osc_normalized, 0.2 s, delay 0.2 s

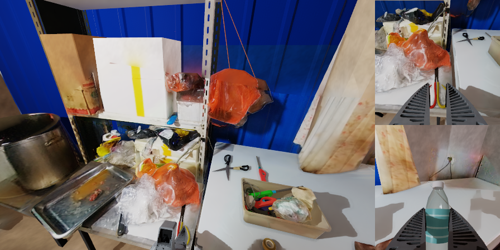R 193 -756 213, 64 -68 -35, -70 -71 10, 56. L 378 47 70, 80 -14 -58, -17 -99 1, 37. Base. Camera 44 22 662, 90 -3 -44, -2 -100 1

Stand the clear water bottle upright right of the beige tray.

[-0.004, -0.001, -0.074, -0.132, -0.120, -0.042, 0.18, 0.000, 0.000, 0.000, 0.000, 0.000, 0.000, 0.37, 0.000, 0.000, 0.000]
